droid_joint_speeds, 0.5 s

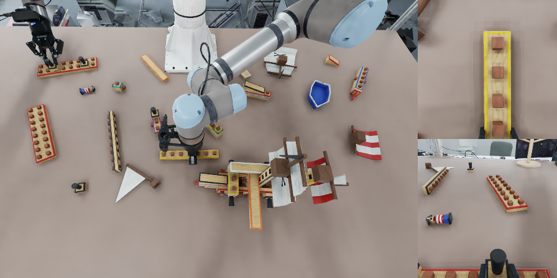R joints -67 -126 116 -143 40 203, 105 -622 51, 82 15 -55, 20 -98 2, 31. L joints -34 -154 -52 -105 -113 26, 550 -5 19, 0 1 -100, -100 2 0, 32. Camera 803 7 704, -42 7 -91, 6 100 5

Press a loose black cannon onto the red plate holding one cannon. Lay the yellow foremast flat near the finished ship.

[0.03, 0.00, 0.01, 0.01, -0.03, -0.02, 1.00, 0.00, 0.00, 0.00, 0.00, 0.00, 0.00, 1.00]
